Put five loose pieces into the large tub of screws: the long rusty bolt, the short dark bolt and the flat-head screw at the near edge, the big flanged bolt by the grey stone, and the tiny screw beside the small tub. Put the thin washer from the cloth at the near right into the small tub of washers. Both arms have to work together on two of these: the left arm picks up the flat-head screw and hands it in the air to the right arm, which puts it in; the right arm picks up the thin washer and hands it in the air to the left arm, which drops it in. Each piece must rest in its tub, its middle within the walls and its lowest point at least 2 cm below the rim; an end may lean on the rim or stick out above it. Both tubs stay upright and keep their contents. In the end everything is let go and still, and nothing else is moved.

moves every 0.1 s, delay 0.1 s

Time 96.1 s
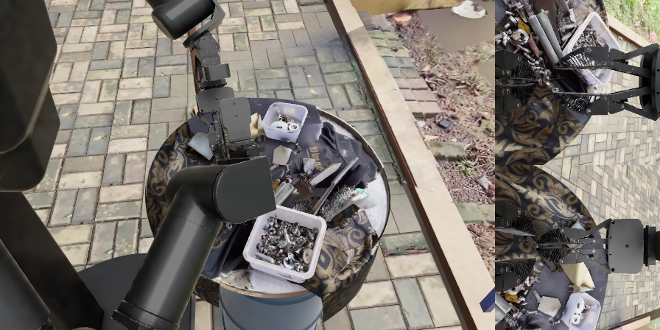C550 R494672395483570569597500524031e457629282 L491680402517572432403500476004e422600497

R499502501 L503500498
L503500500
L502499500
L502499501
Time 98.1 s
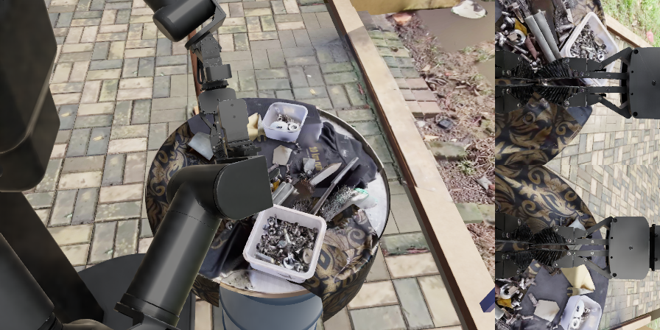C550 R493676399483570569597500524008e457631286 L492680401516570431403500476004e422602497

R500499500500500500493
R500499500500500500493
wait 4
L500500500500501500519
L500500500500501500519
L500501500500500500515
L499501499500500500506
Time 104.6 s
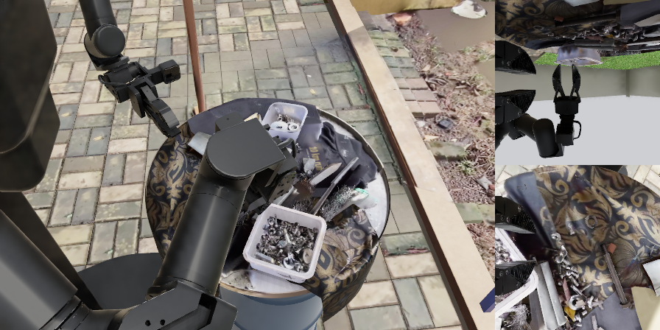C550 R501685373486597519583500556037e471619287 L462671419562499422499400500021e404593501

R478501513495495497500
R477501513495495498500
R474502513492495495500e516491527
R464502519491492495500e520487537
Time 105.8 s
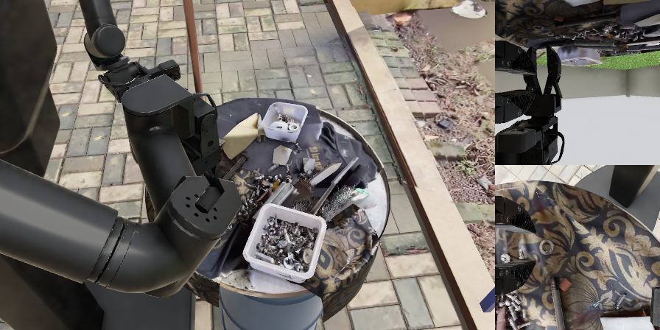C550 R477693386499600494573505568037e479616314 L462671419562499422499400500021e404593501

R498512500
R498510500
R498509500
R498508500
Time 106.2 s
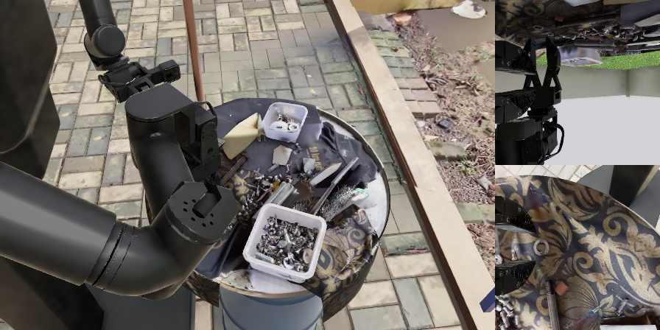C550 R477698386499600494573505568037e478618314 L462671419562499422499400500021e404593501

R498508500
R498508500
R499505500
R499502500
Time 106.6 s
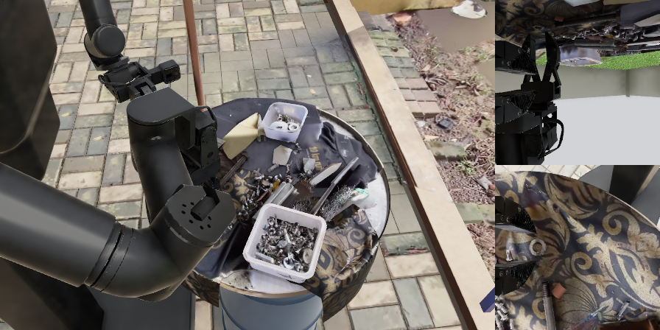C550 R477700386499600494573505568037e477619314 L462671419562499422499400500021e404593501

hold
hold
R499504500
R499507500
R499508500
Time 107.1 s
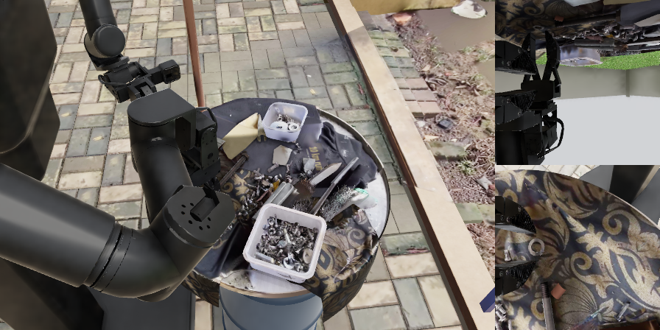C550 R477701386499600494573505568037e476620314 L462671419562499422499400500021e404593501

R499507500
R499506500
R499505500
R499505499
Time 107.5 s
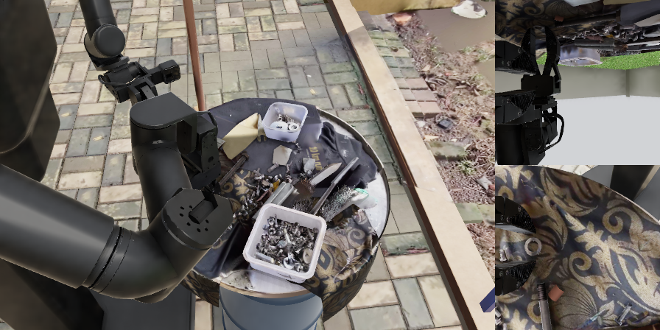C550 R477704386499600494573505568037e476621314 L462671419562499422499400500021e404593501

R499504499
R500500500
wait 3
R500502500
R500503500
R500503500500500500484
R499503499500500500484
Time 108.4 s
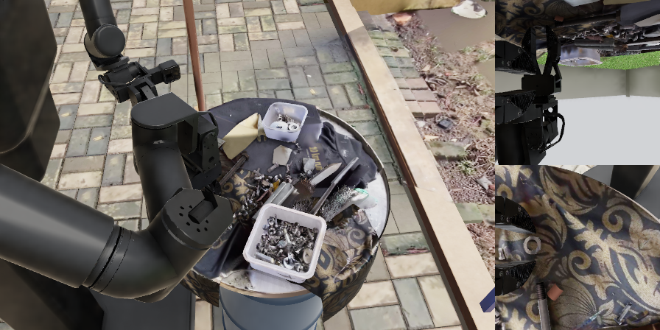C550 R477704387499600494573505569036e475621314 L462671419562499422499400500021e404593501

R498503498500500500488
R497503497499500501495
R498503497
R498503497
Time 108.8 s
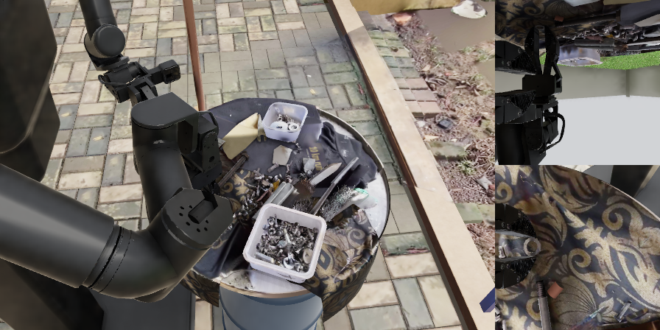C550 R477704387499600495573504569026e475621314 L462671419562499422499400500021e404593501

R497503497
R497503497500500500506
R498503497
R498503497
R497503497
R497503497
R498503497
R498503497
R497503497
R498490497499501501500 L508500490
R498478497499502501500 L515500481
R505467500500502500500 L522496474
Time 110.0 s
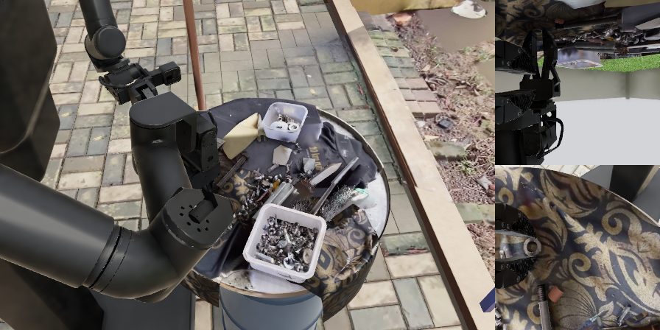C550 R476702386498600493573506568026e476620314 L463672417562501422500400499021e404595500

R508464501500502499500 L524496472
R509468500501502499500 L522495474
R513469499501502500500 L522495475
R517470496500503500500 L522496474
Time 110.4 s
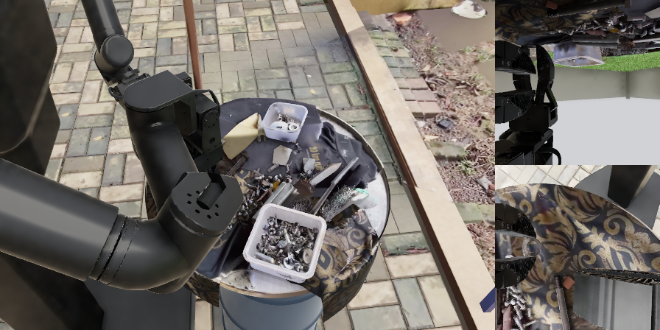C550 R479689386498600493575506566026e481613314 L472672406562501422500400499021e404601498

R519472497501503499500 L521495475
R511483498e510480498 L514496485
R510486498e510480499 L512496488
R512484497500501499500 L511498488
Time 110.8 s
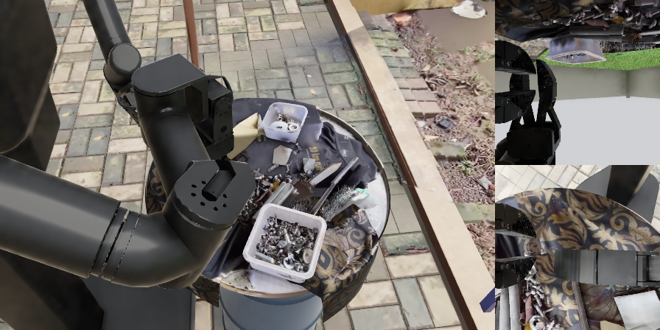C550 R484680384497600494577507564026e485607312 L478672398562500422500400500021e405608495

R511485498 L511497488
R507489498 L510498491
R506491499 L508498493
R505492499500501500500e505487501 L507498495e497506496
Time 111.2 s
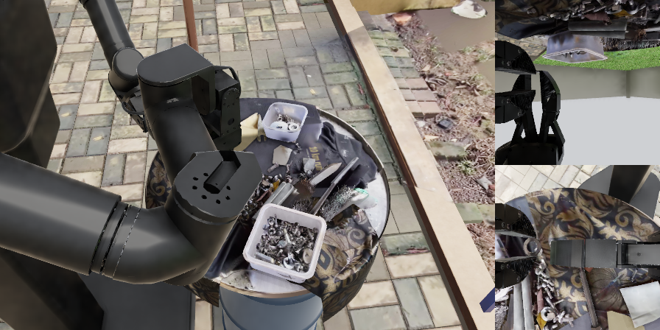C550 R487675384497600494578506563026e487602312 L481671393562500422500400500021e406611494

R504493499e505486501 L506499495e496505497
R505493499 L505499497
R503495499 L503499497
R503495499 L504499496
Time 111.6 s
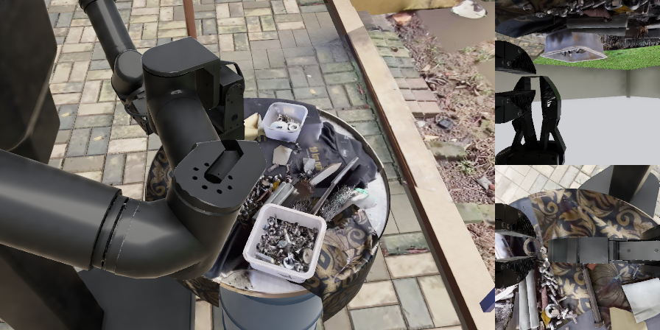C550 R489673383497600494578506562026e488598311 L483671391562500422500400500021e405613492

R503495499 L505499496
R502497499 L504499498
R501498499e502493502 L503499500
Re502493502 L502498500
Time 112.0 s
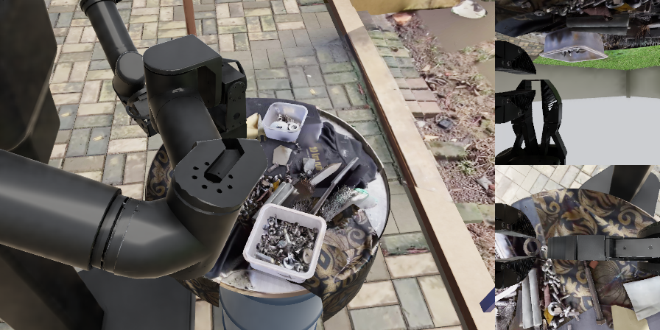C550 R489672383497600494578506562026e488597311 L484671390562500422500400500021e405614492

R502498500 L502498500
L501498500
L501498500
hold
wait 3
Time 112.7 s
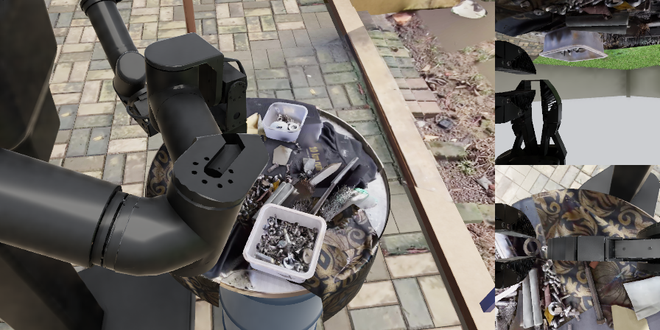C550 R490672383497600494578506562026e489596311 L484671390562500422499400500021e406614492

hold
L503501497
L504501494
L504501493
L503502494
L502502495
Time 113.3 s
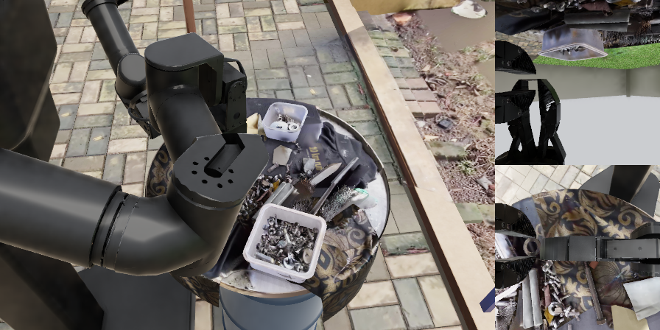C550 R490672383497600494578506562026e489596311 L486671388562499422499400500021e406616491

L502502495
L502502495
L502502495
L500502496
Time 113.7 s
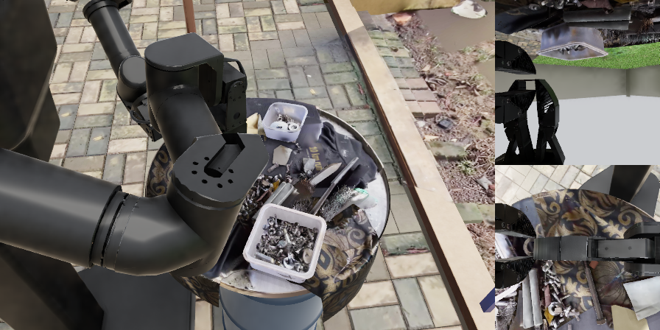C550 R490672383497600494578506562026e489596311 L487671386562499422499400500021e406617490

L499502498500500501478
L499502499500500501478
L499502499500500501486
hold
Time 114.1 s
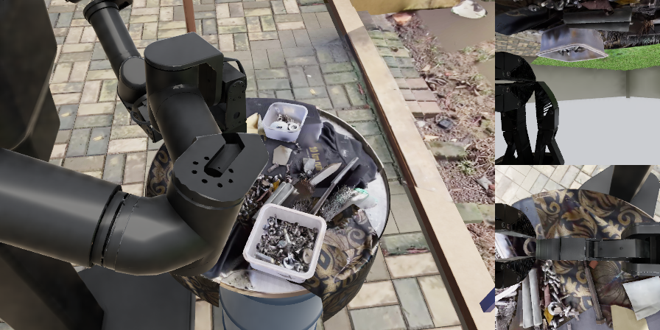C550 R489671383497600494578506562026e489596311 L488672386562500422500400499001e407618489

hold
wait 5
R501500500500501500520
R501500500500501500520
R500500501500500500515
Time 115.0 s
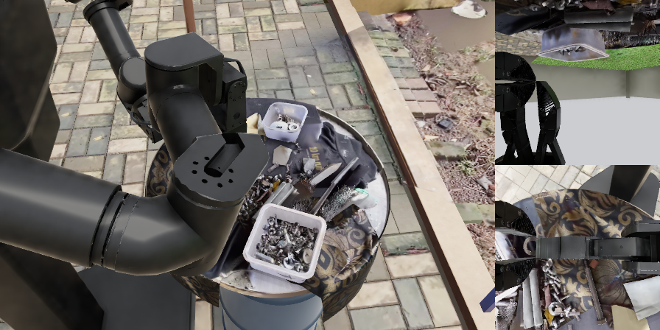C550 R490672383497600494578506562035e489596311 L487672385562500422500400500001e407618489

R500500501500500500506
hold
hold
hold
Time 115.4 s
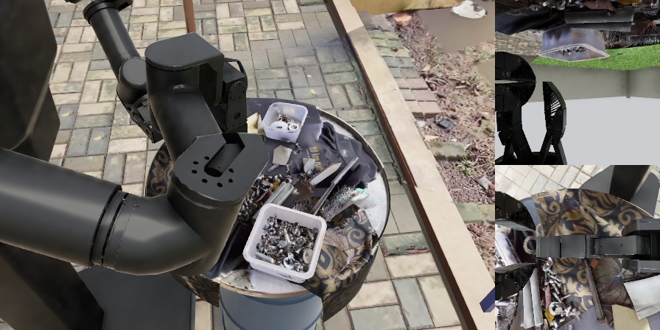C550 R490672383497600494578506562045e489596311 L487672385562500422500400500001e407617490

hold
R503499496 L494501513505503500500
R506497492502501501500 L487501526510507501500
R509496486503502501500 L496502531514509502500
R509495484503502501500 L507500528514509502500
R506495481503501502500 L519498528513509501500
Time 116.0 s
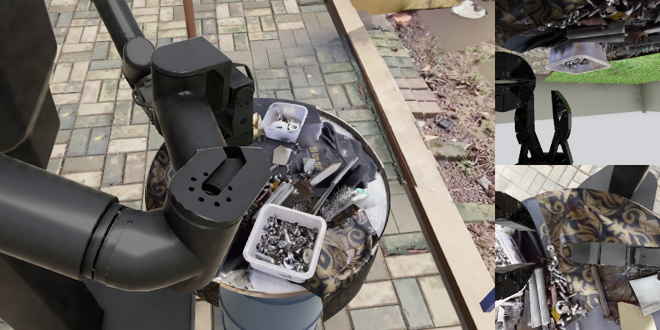C550 R492670379496600496579505561045e488596305 L484673395554514417502401485001e409607496

R505495480503501502500 L524500528513509502500
R503497484502501501500 L523500524510506501500
R499497486504502501500 L523499524510505500500
R496496483505502502500 L522502526512507501500
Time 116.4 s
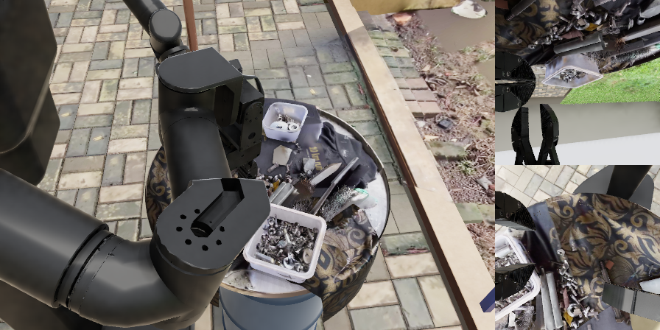C550 R494669372494600500580504559045e486596295 L491674404542529414503405469001e413599499

R497497484504502502500e491499475 L523499524510506500500
R495497485504502502500 L524498524510506500500
R494496482504502502500 L524501526511507502500
R495498484503502502500 L525498524509505500500
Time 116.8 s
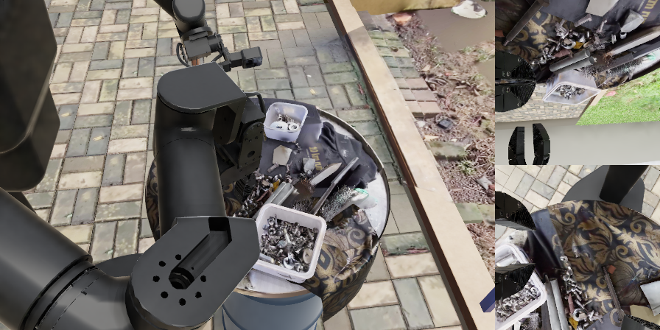C550 R493668367492599506582503557045e483596286 L496675412533542416502410456001e418598499

R494498484503501501500 L524498523509506500500
R492496482504501501500 L523501525512508502500
R494497484503501502500 L525497523509505500500e522510491
R495497484503502502500 L525496522509505500500e525509489
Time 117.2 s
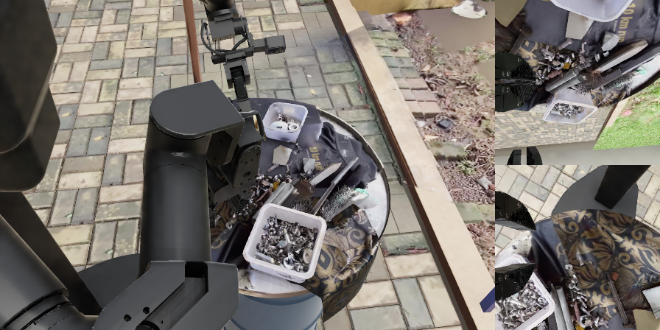C550 R491666359489599511583503555045e476596274 L505676424522557421498419441001e428601496

R494497481504502501500 L524501526511507502500
R494497484503502501500 L525496521509506500500
R493497484503501502500 L524497521509506500500
R493497482504501502500 L522501524511507502500
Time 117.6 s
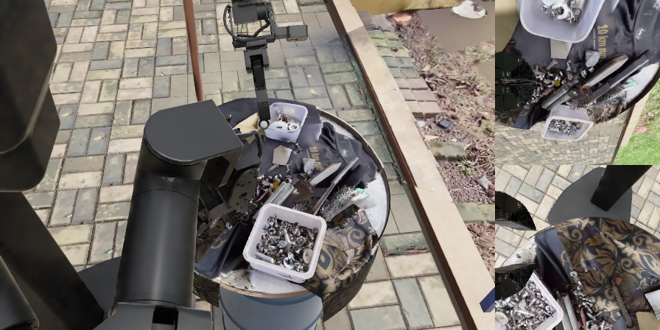C550 R488665352487598516585502553045e470596266 L513677434513569429493429430001e439603491

R496498483503502501500 L521498520509505502500
R494497482503502501500 L521498520510507502500
R492496478504502502500 L521503525513510502500
R492496475504503502500 L522507522514510502500
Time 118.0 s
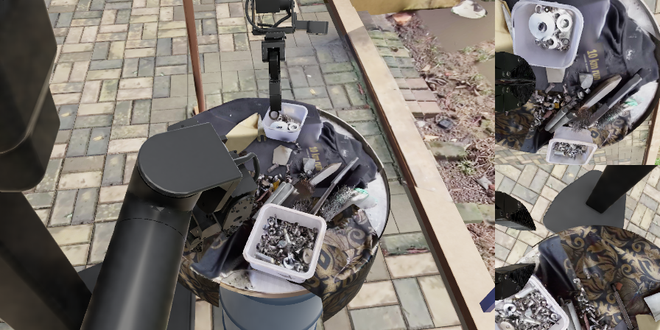C550 R486664345485597522586501552045e461594257 L521678444503580440487441421001e453599484

R493496478504503501500 L516514520513508502500e531482477
R495497484503501501500 L509514514509506502500
R496498488502501501500 L503515513508504502500
R498498490 L501516507507503501500
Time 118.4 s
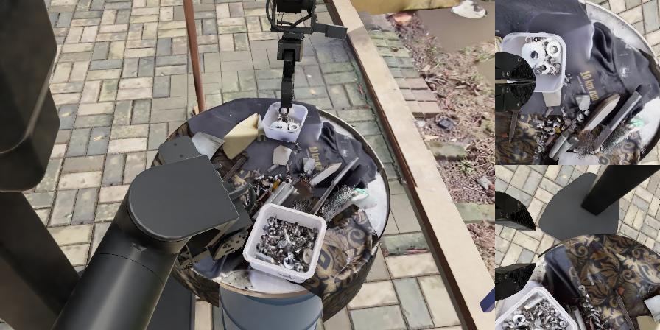C550 R484663337484595527587501549045e451589249 L527683451495588453479453414001e464593476

R498498491501501501500 L499515503505503501500
R497499493 L499512502504503501500
R499500493501501500500 L499510502503502501500
R499499495 L500508501503502501500
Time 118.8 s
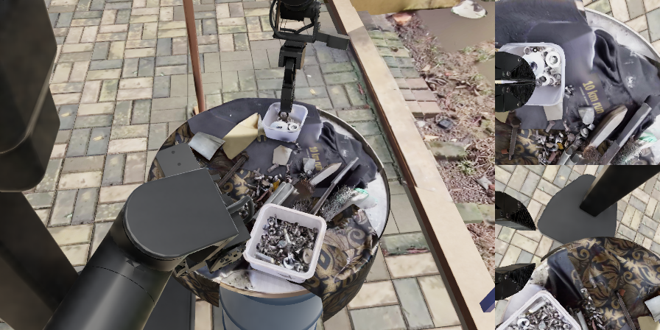C550 R483662334483594529587501548045e447587247 L527688452492591460476459412001e467594472

R499499496 L500507502502502501500
R499499497501500501500 L500505501502501501500
R498500497 L500505503502501500500
R500500496 L500505501502501500500
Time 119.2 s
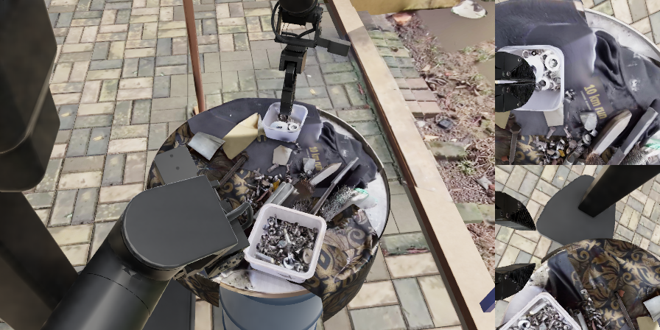C550 R482662333483594530588501548045e445586246 L527691453490592463474462411001e469595470

R500500498 L500505500501500501517e504495497
L499504499500500501517e504495497
L500502505502500500513
L500500502501500500505
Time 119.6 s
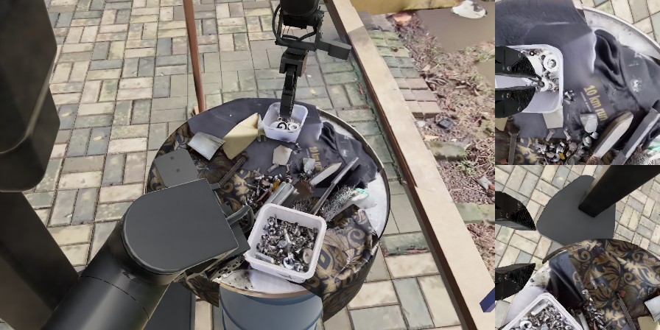C550 R482662332483594530588501548045e445586246 L527692453489593464473462411013e470594468

hold
hold
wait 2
L500491503502507498500
L501482505504514496500
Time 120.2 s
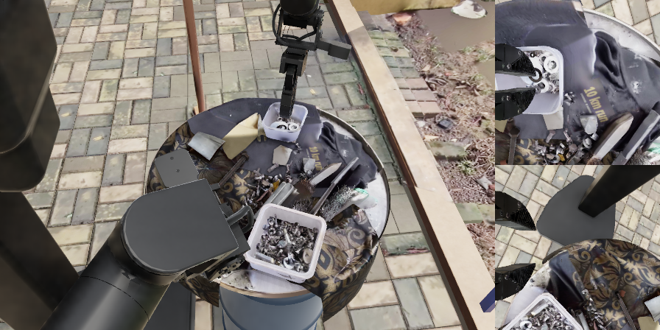C550 R482662332483594530588501548045e445586245 L527692453489593465472463411016e470593469

L504478503505517494500
L504479500505517494500
L504485495504517495500
L505489491505517495500
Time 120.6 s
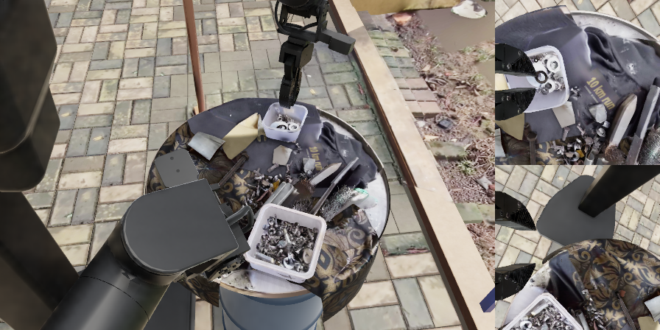C550 R482662332483594530588501548045e445586245 L528684454489596474449472418016e468587474

L505495487505517495500
L507498485505518495500
L506501481505518496500
L507502477505517495500
